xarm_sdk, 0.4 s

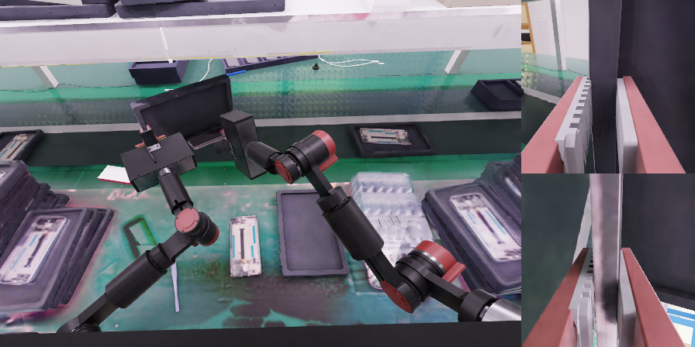R 616 99 194, 79 47 -39, 34 19 92, 8. L 597 294 228, 86 50 5, 51 -86 -1, 11. Base. Head 0 50. Camera 106 1 627, 65 1 -76, -2 -100 -3
right.set_servo_cartesian([615.6, 99.3, 194.3, 112.9, -0.3, 120.7])
right.set_gripper_position(97)
left.set_servo_cartesian([596.8, 294.0, 228.0, -9.1, -87.2, -140.6])
left.set_gripper_position(131)
base.move(0.0, 0.0, 0.0)
head.move(0.0, 49.9)

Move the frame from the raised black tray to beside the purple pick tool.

right.set_servo_cartesian([612.7, 91.9, 215.1, 113.0, -0.2, 120.7])
right.set_gripper_position(13)
left.set_servo_cartesian([602.1, 295.5, 232.2, -153.8, -88.8, 3.9])
left.set_gripper_position(54)
base.move(-0.1, 0.0, 0.0)
